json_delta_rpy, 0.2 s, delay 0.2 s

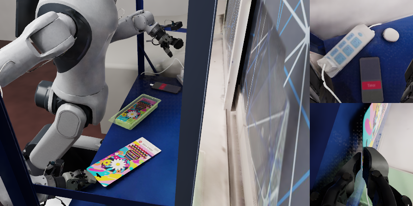R 144 -392 25, 64 68 -36, 23 27 93, 2. L 351 348 224, 79 -21 -58, -27 -96 -3, 121. Camera 490 -1023 803, -16 82 -55, 98 19 0

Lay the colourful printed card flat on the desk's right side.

{"right": {"position": {"x": 0.0, "y": -0.1, "z": 0.6}, "rotation": {"roll": -0.1, "pitch": 0.2, "yaw": -0.1}, "grip": 0.14}}
